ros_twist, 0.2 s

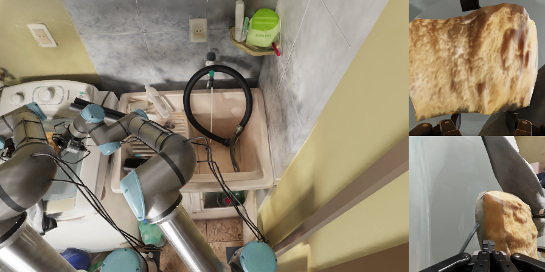R 495 560 140, -3 71 -70, -3 70 71, 0. L 491 713 138, 8 -1 -100, -99 10 -8, 62. Camera -111 -31 1067, 57 -3 -82, -5 -100 0

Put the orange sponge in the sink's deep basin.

right_twist: {linear: {x: 0.000, y: 0.000, z: 0.005}, angular: {x: 0.00, y: 0.00, z: 0.00}}
right_gripper: {position: 0.000}
left_twist: {linear: {x: 0.002, y: 0.000, z: 0.001}, angular: {x: 0.00, y: 0.00, z: 0.00}}
left_gripper: {position: 0.062}
